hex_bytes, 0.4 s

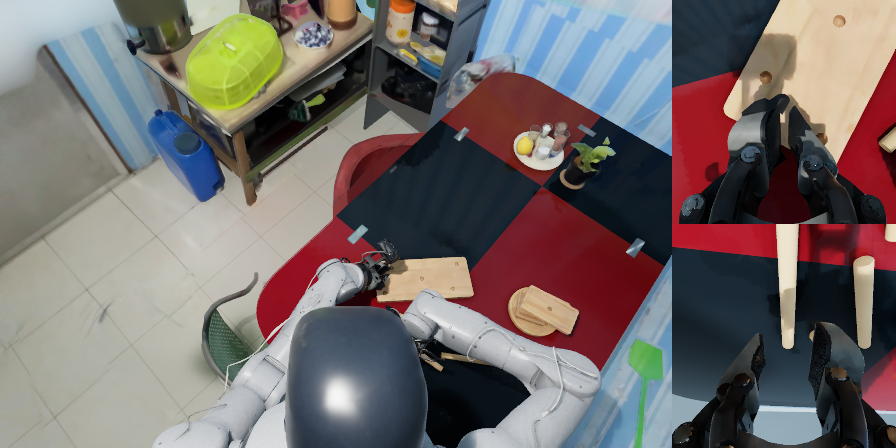R 250 1231 280, 12 99 -9, 59 0 81, 36. L 160 1234 499, 61 70 37, 52 0 -85, 0. Camera 1300, 1 88 48, 100 -1 0

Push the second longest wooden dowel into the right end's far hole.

7FD8088027F9809804B3381881F83C7F37F4816FFF
